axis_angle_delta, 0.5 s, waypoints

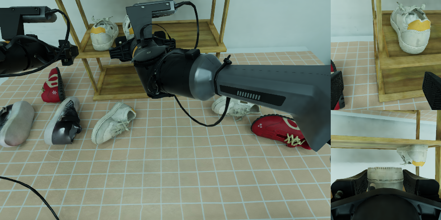R 460 41 264, 94 22 -25, -23 97 -1, 60. L 451 251 249, 90 -10 -42, -10 -99 3, 87. Camera 6 -25 496, 68 1 -73, -1 -100 -2

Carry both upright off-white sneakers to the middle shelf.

right position: 10.7 2.9 -2.1; rotation: 0.04 -0.99 0.10 2.0; gripper: 2.0
left position: -3.3 3.5 -0.1; rotation: 0.24 0.86 0.46 8.5; gripper: 8.7
